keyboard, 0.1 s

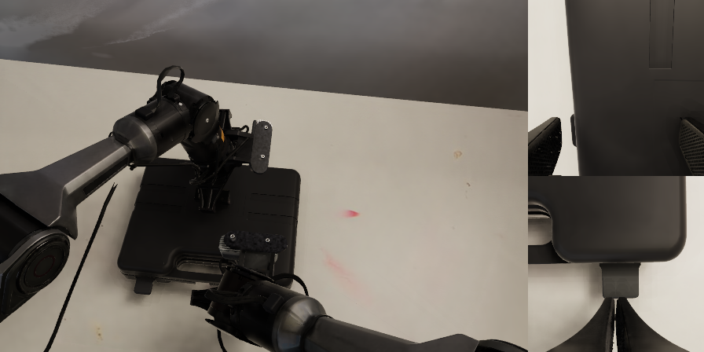R -9 683 241, 6 95 31, 99 -2 -14, 0. L -60 656 449, 16 96 22, -13 24 -96, 77. Camera 736, 0 82 57, 100 0 0

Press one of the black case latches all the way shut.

L> x1
